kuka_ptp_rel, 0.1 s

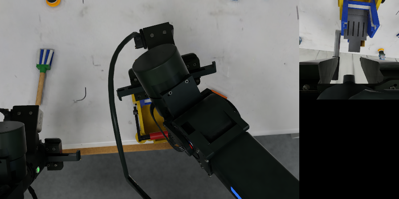R joints 35 114 90 -27 15 15, 458 10 222, 65 14 -75, -23 97 -2, 45. L joints -1 83 47 -30 -1 0, 320 244 150, 42 0 -91, 0 100 0, 26. Camera 261 33 759, 24 -1 -97, -2 -100 0

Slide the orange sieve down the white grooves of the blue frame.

R: PTP_REL {A1 -5.20, A2 -0.41, A3 -1.82, A4 -0.34, A5 -7.06, A6 -8.67}
R: GRIP(46.1)
L: GRIP(26.5)
